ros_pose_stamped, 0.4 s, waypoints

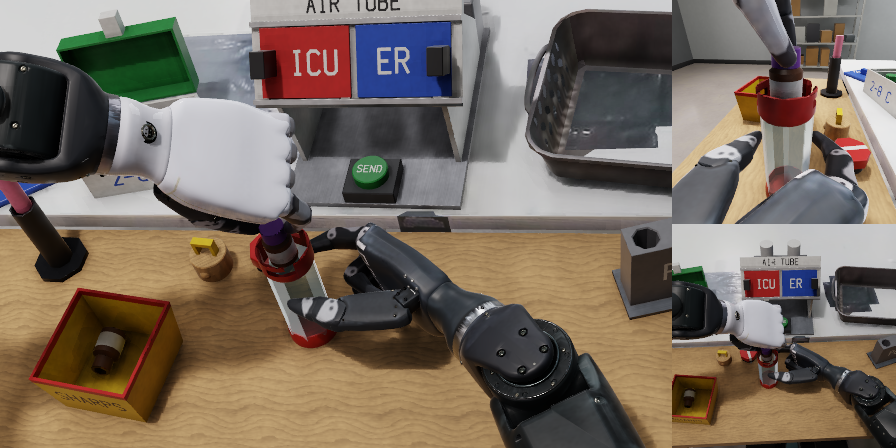R 440 68 54, -21 97 -10, 98 21 -1, 41, tips 8 88 167, 8 148 177, -5 102 119, -25 104 120, -43 106 119. L 444 70 123, 32 5 -94, 11 -99 -1, 17, tips -17 90 164, -18 136 175, -2 100 118, 18 103 120, 36 106 119. Camera 18 -210 693, 58 31 -76, 22 -95 -22
right_pose: {position: {x: 0.4400, y: 0.0684, z: 0.0538}, orientation: {x: -0.470, y: -0.573, z: -0.419, w: 0.526}}
right_gripper: {position: 0.0415}
right_thumb: {thumb_x: 0.0082, thumb_y: 0.0881, thumb_z: 0.1669}
right_index: {index_x: 0.0075, index_y: 0.1481, index_z: 0.1769}
right_middle: {middle_x: -0.0055, middle_y: 0.1017, middle_z: 0.1188}
right_ring: {ring_x: -0.0248, ring_y: 0.1043, ring_z: 0.1202}
right_little: {little_x: -0.0435, little_y: 0.1064, little_z: 0.1190}
left_pose: {position: {x: 0.4443, y: 0.0701, z: 0.1228}, orientation: {x: -0.985, y: -0.055, z: -0.166, w: 0.014}}
left_gripper: {position: 0.0175}
left_thumb: {thumb_x: -0.0170, thumb_y: 0.0902, thumb_z: 0.1643}
left_index: {index_x: -0.0176, index_y: 0.1357, index_z: 0.1749}
left_middle: {middle_x: -0.0016, middle_y: 0.0997, middle_z: 0.1180}
left_ring: {ring_x: 0.0175, ring_y: 0.1033, ring_z: 0.1202}
left_little: {little_x: 0.0361, little_y: 0.1059, little_z: 0.1194}

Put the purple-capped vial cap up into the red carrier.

right_pose: {position: {x: 0.4402, y: 0.0682, z: 0.0530}, orientation: {x: -0.471, y: -0.572, z: -0.417, w: 0.526}}
right_gripper: {position: 0.0000}
right_thumb: {thumb_x: 0.0082, thumb_y: 0.0877, thumb_z: 0.1669}
right_index: {index_x: 0.0075, index_y: 0.1477, index_z: 0.1769}
left_pose: {position: {x: 0.4448, y: 0.0694, z: 0.1119}, orientation: {x: -0.984, y: -0.054, z: -0.171, w: 0.008}}
left_gripper: {position: 0.0000}
left_index: {index_x: -0.0176, index_y: 0.1356, index_z: 0.1748}
left_middle: {middle_x: -0.0016, middle_y: 0.0998, middle_z: 0.1180}
